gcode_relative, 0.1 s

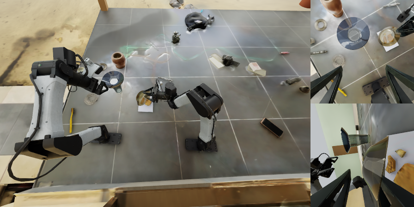R 299 78 99, 10 98 -16, -8 -15 -98, 49. L 234 317 261, 42 -18 -89, -38 -92 1, 98. Camera -95 1 750, 45 1 -89, 7 -100 3

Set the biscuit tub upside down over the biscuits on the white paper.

T1 G91 G1 X-0.4 Y1.4 Z-1.7 A-4.2 B-0.5 C0.3 S70.1
T2 G91 G1 X0.0 Y0.0 Z0.0 A0.0 B0.0 C0.0 S98.0
